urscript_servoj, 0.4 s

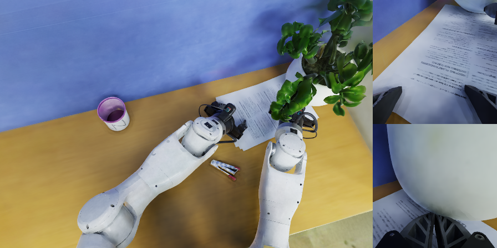R joints -89 -93 119 -98 -1 29 -8, 469 -480 26, 75 -54 -38, -59 -81 0, 0. L joints 38 -95 -13 -59 -50 33 5, 481 -268 12, 40 -65 -64, -85 -52 0, 80. Camera 156 -13 911, 35 -9 -93, -26 -97 0
servoj([-1.5524, -1.6294, 2.0802, -1.7183, -0.0113, 0.4986, -0.1430]) # right
rq_move(255) # right
servoj([0.6647, -1.6576, -0.2275, -1.0376, -0.8771, 0.5833, 0.0811]) # left
rq_move(0) # left

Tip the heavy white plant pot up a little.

servoj([-1.5478, -1.6266, 2.0810, -1.7061, -0.0110, 0.4900, -0.1426]) # right
servoj([0.6704, -1.6563, -0.2235, -1.0366, -0.8760, 0.5811, 0.0810]) # left
